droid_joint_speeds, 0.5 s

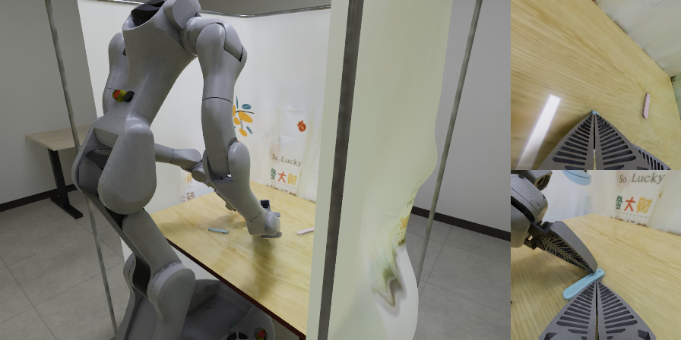R joints -78 -18 -8 -66 -5 28 29, 302 -105 18, 61 61 -52, 71 -71 0, 0. L joints 79 -5 14 -94 -33 33 5, 330 -61 24, 50 -45 -74, 12 -81 58, 0. Camera -609 -835 702, 72 60 -34, 64 -77 0

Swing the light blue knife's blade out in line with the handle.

[0.01, 0.00, 0.00, 0.01, 0.01, 0.00, 0.01, 1.00, 0.00, 0.00, 0.00, 0.00, 0.00, 0.00, 0.00, 1.00]
